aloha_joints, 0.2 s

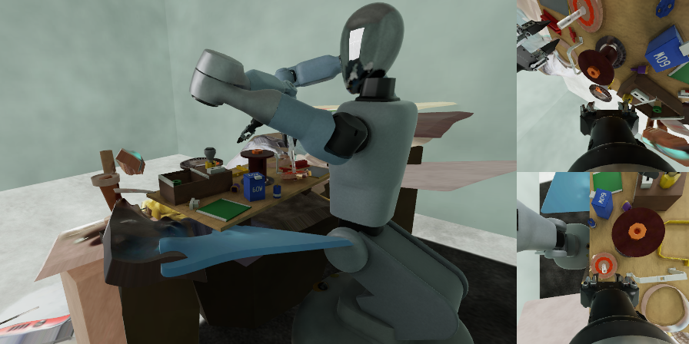R joints -95 -60 66 89 59 -28 -82, 425 -180 783, -21 7 -97, 98 1 -21, 46. L joints 114 50 -106 -126 19 28 67, 513 45 842, 80 -14 -58, -19 87 -46, 72. Camera -327 901 1052, 63 -72 -29, -75 -66 -1
[1.984, 0.864, -1.855, -2.205, 0.330, 0.494, 1.177, 0.69, -1.660, -1.044, 1.153, 1.546, 1.031, -0.494, -1.432, 0.45]

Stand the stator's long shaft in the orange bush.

[1.984, 0.864, -1.855, -2.205, 0.330, 0.494, 1.177, 0.69, -1.664, -1.058, 1.103, 1.603, 1.090, -0.480, -1.345, 0.44]
